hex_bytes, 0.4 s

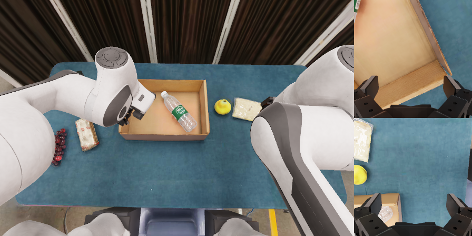R 256 536 163, 0 100 0, -4 0 -100, 85. L -157 672 282, -6 100 2, -49 -1 -87, 85. Camera 855, 1 93 36, 100 -1 0

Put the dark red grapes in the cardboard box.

80080080080080080000565E9C07EF7EB7D06E7018
